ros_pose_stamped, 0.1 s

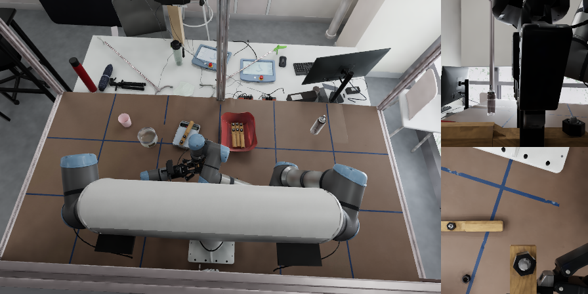R 356 92 246, 0 0 -100, -30 95 0, 26. L 355 99 221, 25 -97 -1, -97 -25 0, 21. Camera -155 -25 1609, 42 0 -91, 4 -100 2
right_pose: {position: {x: 0.3561, y: 0.0919, z: 0.2464}, orientation: {x: 0.152, y: -0.988, z: -0.002, w: 0.000}}
right_gripper: {position: 0.0264}
left_pose: {position: {x: 0.3549, y: 0.0989, z: 0.2212}, orientation: {x: 0.561, y: -0.433, z: 0.559, w: 0.431}}
left_gripper: {position: 0.0205}

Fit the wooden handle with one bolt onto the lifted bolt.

right_pose: {position: {x: 0.3559, y: 0.0912, z: 0.2442}, orientation: {x: 0.151, y: -0.988, z: 0.000, w: 0.001}}
right_gripper: {position: 0.0001}
left_pose: {position: {x: 0.3539, y: 0.0992, z: 0.2185}, orientation: {x: 0.560, y: -0.431, z: 0.560, w: 0.433}}
left_gripper: {position: 0.0340}
